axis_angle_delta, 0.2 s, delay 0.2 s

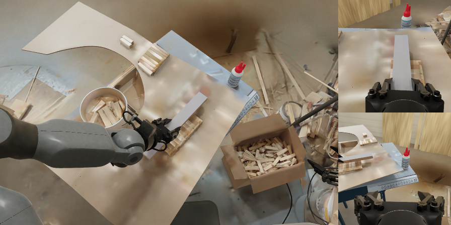R 302 -443 251, 76 33 -57, 40 -92 1, 89. L 487 -23 117, 54 -53 -66, -71 -70 -1, 43. Camera 116 24 961, 45 -3 -89, -6 -100 0

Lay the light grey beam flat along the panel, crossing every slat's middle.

left position: -1.0 -0.8 -0.9; rotation: -0.49 0.78 0.39 0.6; gripper: 0.0
